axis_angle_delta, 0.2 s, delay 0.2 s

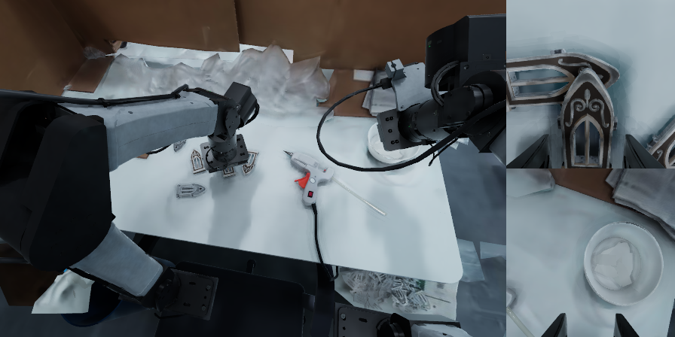R 360 -191 168, 51 -1 -86, 30 -94 19, 31. L 310 164 27, 10 16 -98, 46 -88 -10, 48. Camera 55 -1 556, 42 16 -89, 18 -98 -9

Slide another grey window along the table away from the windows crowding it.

right position: 0.0 0.0 0.0; rotation: 0.16 -0.87 -0.47 0.1; gripper: 3.2
left position: -0.3 0.0 -0.5; rotation: -0.24 0.66 -0.71 1.2; gripper: 4.9
